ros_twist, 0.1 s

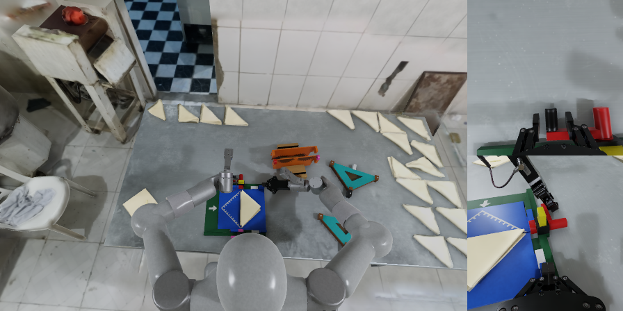R 495 -118 51, 19 91 -37, 98 -21 -1, 0. L 551 67 32, 49 -2 -87, -4 -100 0, 36. Camera 14 45 1227, 49 -1 -87, -1 -100 0

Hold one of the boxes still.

right_twist: {linear: {x: -0.018, y: -0.014, z: 0.034}, angular: {x: 0.00, y: 0.00, z: 0.00}}
right_gripper: {position: 0.000}
left_twist: {linear: {x: -0.059, y: 0.002, z: 0.053}, angular: {x: -0.07, y: 0.00, z: -0.21}}
left_gripper: {position: 0.036}
